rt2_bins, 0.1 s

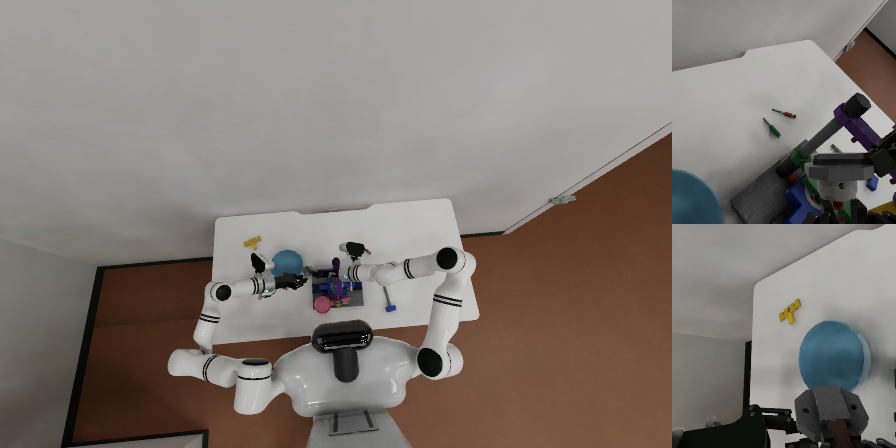R 311 73 257, 18 73 -66, 6 -68 -73, 14. L 304 135 234, 17 -73 -66, -64 -59 49, 19. Camera 74 11 1396, 36 -2 -93, -10 -100 -1

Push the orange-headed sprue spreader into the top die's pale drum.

0 128 128 128 128 128 128 255 126 133 132 128 128 128 167
